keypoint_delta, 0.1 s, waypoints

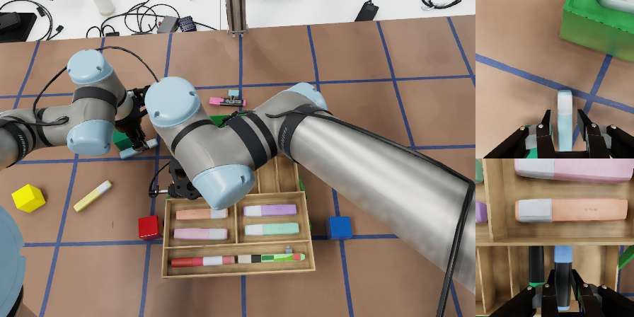R -110 667 252, 0 100 0, -100 0 -5, 24. L -312 761 402, 0 100 0, 38 0 -92, 39. Camera 793, -5 91 41, 100 5 0

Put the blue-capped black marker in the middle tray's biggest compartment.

R500516495476500499524500502 L500515500502501495498501504
